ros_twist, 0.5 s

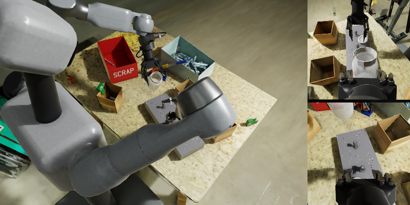R 468 -105 113, 24 40 -89, 86 -50 0, 60. L 507 74 202, -17 -49 -86, -92 38 -3, 69. Camera -48 -480 1045, 43 44 -79, 71 -70 0

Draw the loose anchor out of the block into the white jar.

right_twist: {linear: {x: -0.001, y: 0.000, z: -0.001}, angular: {x: 0.00, y: 0.00, z: 0.00}}
right_gripper: {position: 0.057}
left_twist: {linear: {x: 0.000, y: 0.000, z: 0.000}, angular: {x: 0.00, y: 0.00, z: 0.00}}
left_gripper: {position: 0.029}
